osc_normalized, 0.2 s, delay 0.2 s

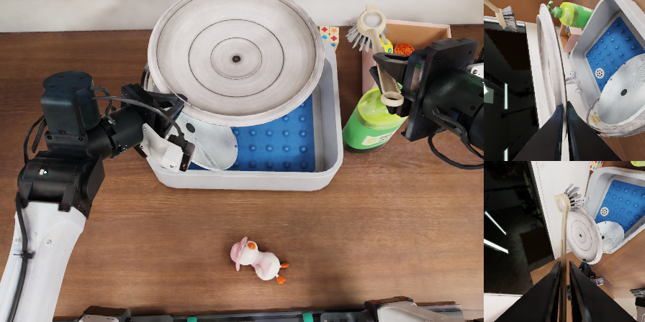R 306 -161 489, 76 44 -48, -54 1 -84, 14. L 355 105 325, 62 -68 -39, -29 26 -92, 5. Camera 31 16 894, 36 -2 -93, -3 -100 1

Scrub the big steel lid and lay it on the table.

[0.134, 0.060, -0.099, 0.006, 0.060, 0.111, 1.00, -0.005, 0.000, 0.014, -0.005, 0.002, 0.011, 1.00]
